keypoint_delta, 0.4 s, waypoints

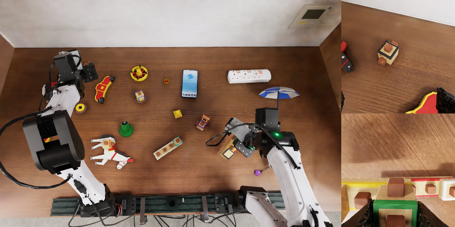R 272 759 212, -12 95 27, 64 -14 76, 31. L -368 734 514, -19 63 75, 96 -2 27, 85. Camera 860, 1 92 39, 100 -1 0

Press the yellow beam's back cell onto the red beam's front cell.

R504508500526498516486507468 L498501505500501502491498497
